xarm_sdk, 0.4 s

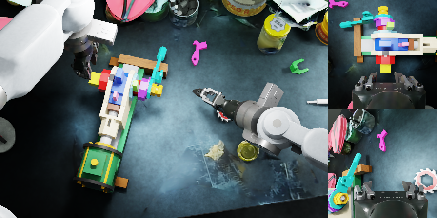R 478 -172 67, 59 36 -72, -43 -61 -66, 74. L 579 104 177, -3 -1 -100, -89 45 2, 43. Camera 91 33 1278, 30 -7 -95, -23 -97 0
right.set_servo_cartesian([477.9, -171.8, 66.8, -137.4, -12.0, -45.9])
right.set_gripper_position(617)
left.set_servo_cartesian([578.8, 103.6, 177.1, 179.0, -1.4, -116.8])
left.set_gripper_position(356)

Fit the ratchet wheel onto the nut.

right.set_servo_cartesian([438.0, -205.4, 61.0, -159.2, -25.1, -29.3])
right.set_gripper_position(620)
left.set_servo_cartesian([578.9, 103.6, 177.1, 179.0, -1.3, -116.8])
left.set_gripper_position(355)
